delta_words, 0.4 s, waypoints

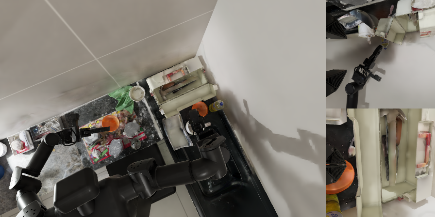R 205 1314 163, 1 79 61, 94 -22 27, 0. L -342 1255 51, 99 3 17, 4 -100 -8, 54. Camera 1490, 0 99 14, 100 0 0

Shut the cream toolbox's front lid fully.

R left 4 down 18 away 7 tipaway 0 L down 1 tipaway 0 open 1
